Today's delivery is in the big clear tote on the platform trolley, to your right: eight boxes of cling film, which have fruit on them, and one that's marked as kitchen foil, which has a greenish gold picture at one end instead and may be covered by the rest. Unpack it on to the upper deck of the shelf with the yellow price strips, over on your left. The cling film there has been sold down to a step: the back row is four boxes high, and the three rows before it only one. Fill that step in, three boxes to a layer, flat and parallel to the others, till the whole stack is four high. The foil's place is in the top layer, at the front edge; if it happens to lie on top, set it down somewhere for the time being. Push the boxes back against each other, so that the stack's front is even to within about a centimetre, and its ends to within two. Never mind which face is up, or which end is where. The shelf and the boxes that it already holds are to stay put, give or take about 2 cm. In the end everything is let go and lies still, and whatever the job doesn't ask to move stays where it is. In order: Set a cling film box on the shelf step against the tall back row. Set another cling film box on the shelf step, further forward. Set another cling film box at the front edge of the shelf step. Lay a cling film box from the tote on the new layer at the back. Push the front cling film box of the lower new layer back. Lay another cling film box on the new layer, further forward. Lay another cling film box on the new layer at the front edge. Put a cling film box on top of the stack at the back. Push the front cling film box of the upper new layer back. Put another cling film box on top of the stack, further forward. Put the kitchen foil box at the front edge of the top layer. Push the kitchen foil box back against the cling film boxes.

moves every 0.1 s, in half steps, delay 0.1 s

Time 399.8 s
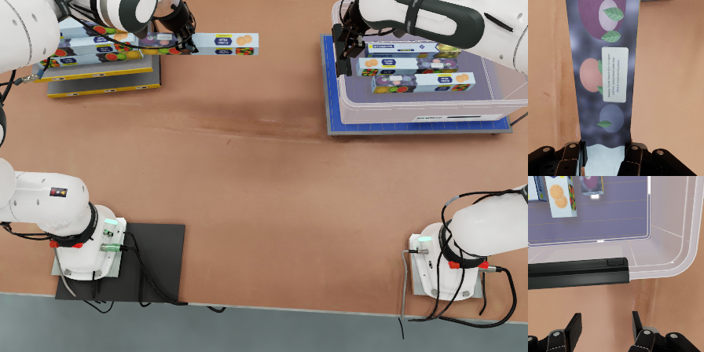C572 R560718407477597498499498400057e630623304 L458723415522597511495489599037e387621309

R589506512 L418498504508498496490
R574504508 L430498501508498496490
R578502508 L428498501508498496490
R580502508502498498500 L426498502508500496490
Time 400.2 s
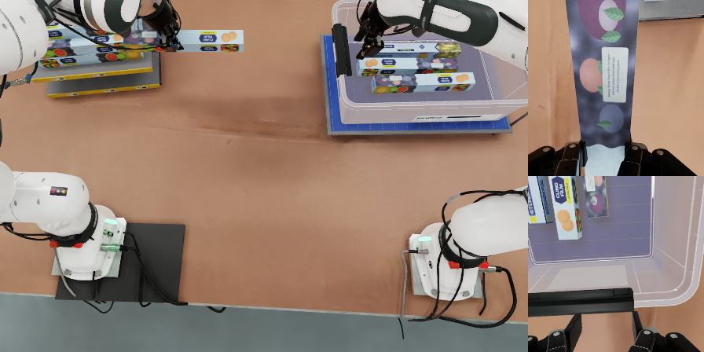C572 R573719409478597498500498400057e632622302 L446723418521597515494486599037e386620304

R589502510 L420498504508500496490
R572500507 L432498501506500496490
R576502506 L430498501508498496490
R580502506 L428498501508498496490
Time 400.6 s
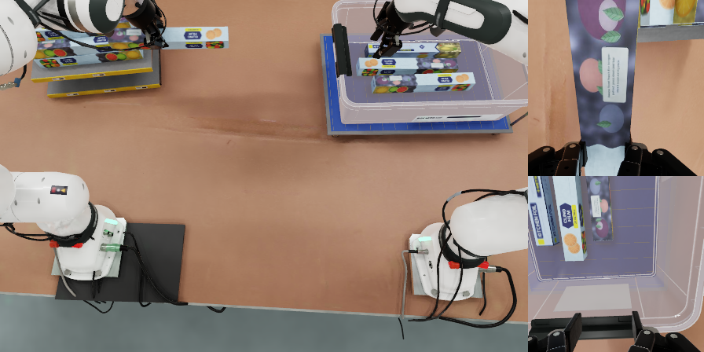C572 R585721411478598499501499400057e634621300 L436723420521596518492484598037e384620301

R590502508 L420498504508498496490
R574500506 L434498499508500496490
R576500506498498500500 L432500499508500496490
R578500504 L430500499508500496490
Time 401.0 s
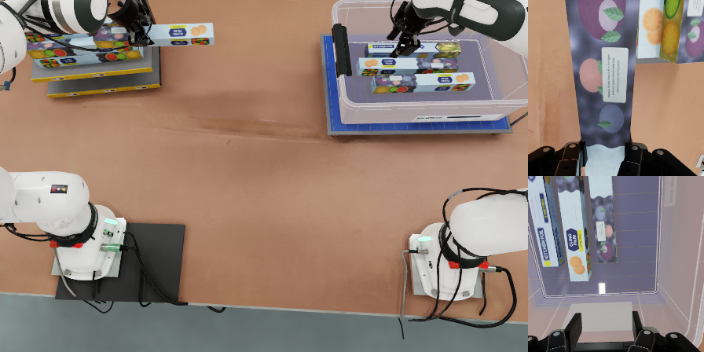C572 R597722412479598499501500400057e636621300 L425723422520596520490481598037e383620299

R588502506 L422502502510498496490
R574500504500498500500 L434500499508500496490
R576504504 L430502497508500496490
R576508504500496498500 L430502497508500496490
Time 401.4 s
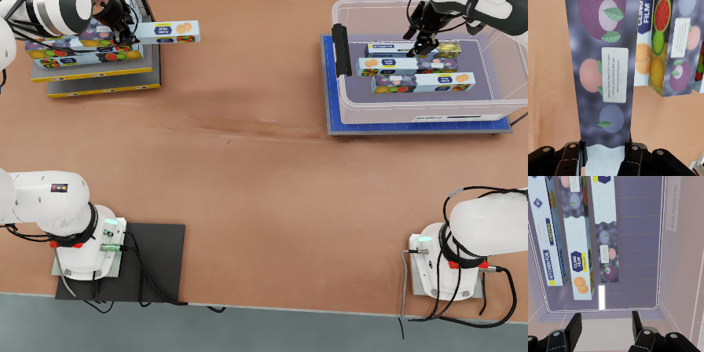C572 R608723414479598499502499400057e637621300 L416724424520595523489479597037e383620298

R584512506 L422504500508500496490
R570510507 L436502497506500498490
R572524509 L432504495
R570538509 L432504495
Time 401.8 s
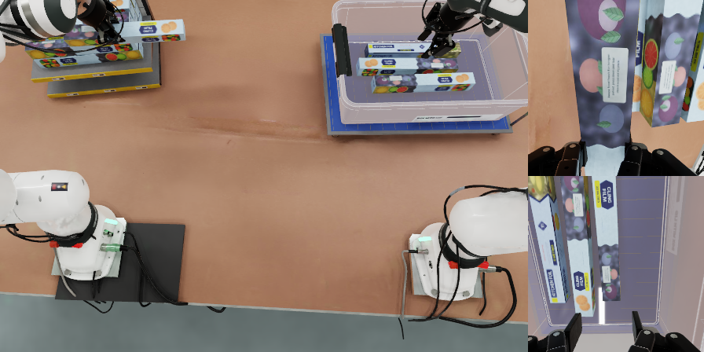C572 R621725414479598499503500400057e639621300 L404725425520595525488477597037e381620297

R577552512 L422506496504502496490
R563548517 L436506493504502496490
R555562521 L436510491504502496490
R547574524 L436512491502504496490
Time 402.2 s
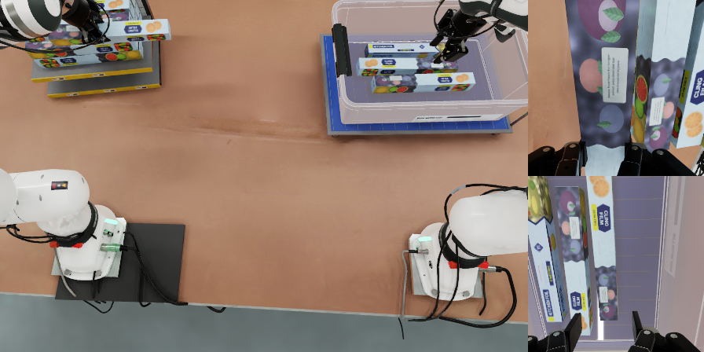C572 R631730413479598499503499400057e640621301 L392725426519595526488476596037e380620298

R547588526 L428514491502504494490
R537576524 L442512493502504494490
R533582522 L440514495502502494490
R529586523 L442518495500502494490
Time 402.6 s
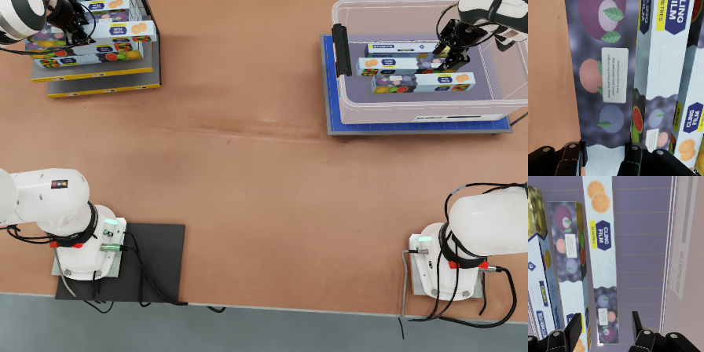C572 R636739414479598499503499400057e641622306 L383726426519595527488475596037e379620298

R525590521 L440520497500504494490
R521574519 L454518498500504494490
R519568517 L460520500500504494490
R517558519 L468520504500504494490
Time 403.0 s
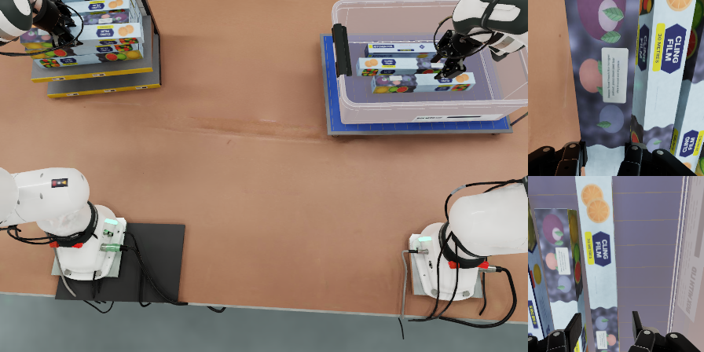C572 R640752414479598498503499400057e642624312 L372728425518595527488475596037e378620299

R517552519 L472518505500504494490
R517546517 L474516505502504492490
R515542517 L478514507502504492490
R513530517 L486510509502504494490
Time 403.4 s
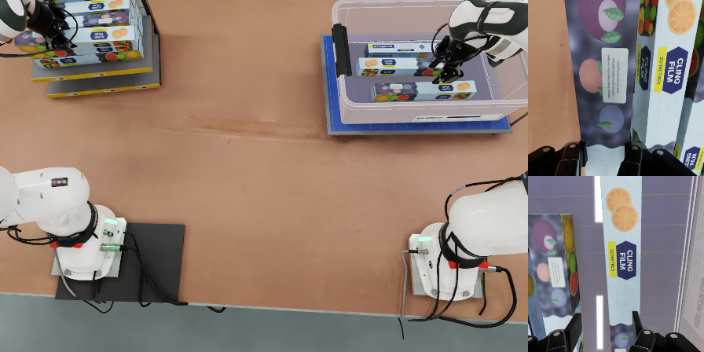C572 R641757414479598498503499400057e643626316 L368730424518595526488476596037e377620300

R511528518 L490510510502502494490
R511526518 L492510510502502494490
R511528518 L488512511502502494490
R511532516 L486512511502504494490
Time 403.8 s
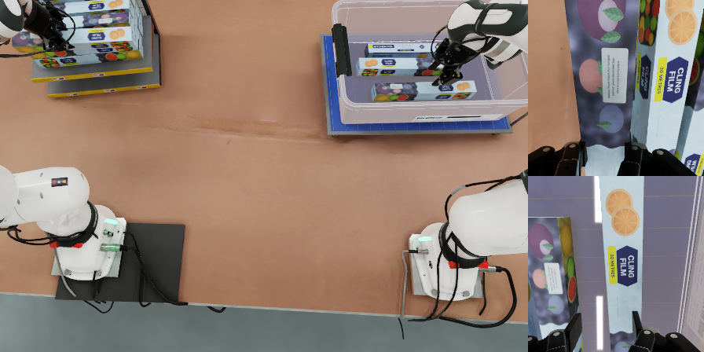C572 R642760414479598498503499400057e643627318 L366731424519595526488476596037e376620301

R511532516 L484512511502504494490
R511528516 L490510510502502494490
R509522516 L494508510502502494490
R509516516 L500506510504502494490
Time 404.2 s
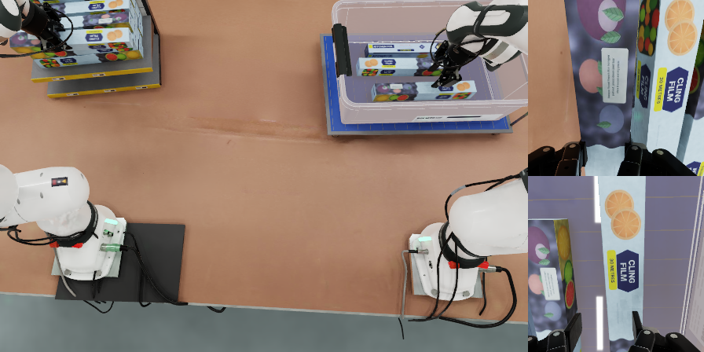C572 R642763414479598498503499400057e643627319 L363732424519595526488476596037e376620302

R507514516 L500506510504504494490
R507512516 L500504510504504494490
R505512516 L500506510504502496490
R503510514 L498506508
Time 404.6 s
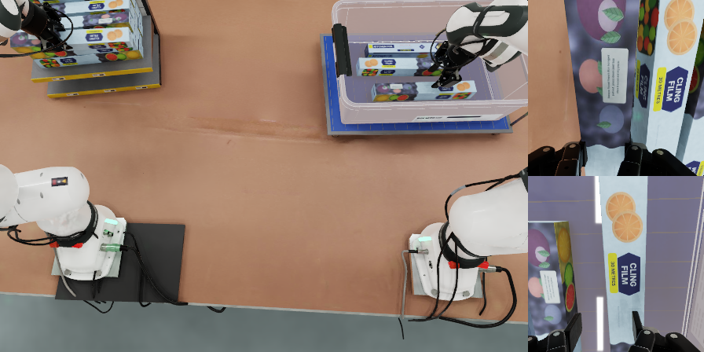C572 R643763415479598499503499400057e643628320 L364732425520595526488476596037e376620302

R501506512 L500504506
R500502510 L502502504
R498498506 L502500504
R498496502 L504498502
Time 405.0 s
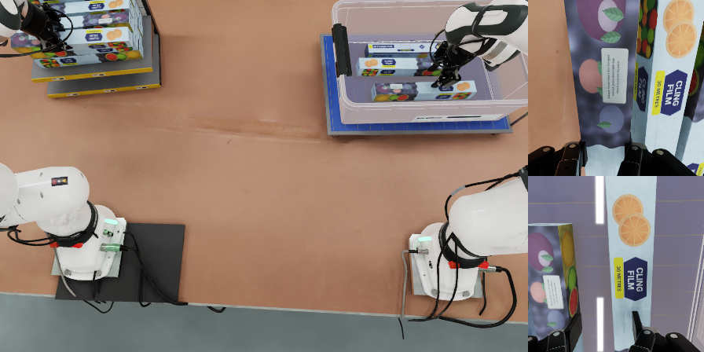C572 R644765416480598499503499400057e643629322 L363733426521594527488475596037e376620303

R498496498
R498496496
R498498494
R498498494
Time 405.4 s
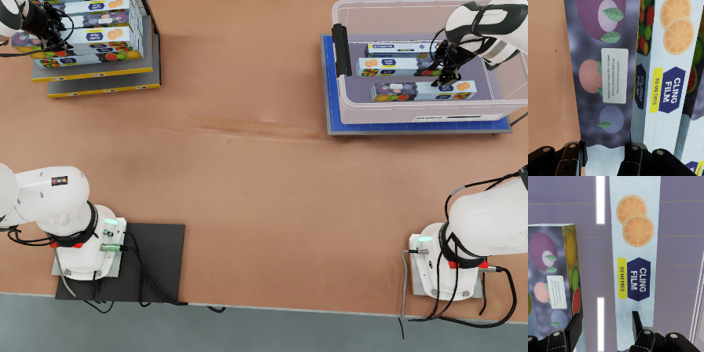C572 R644765417480598499503500400057e643629322 L364733426521594527489475596037e376620304

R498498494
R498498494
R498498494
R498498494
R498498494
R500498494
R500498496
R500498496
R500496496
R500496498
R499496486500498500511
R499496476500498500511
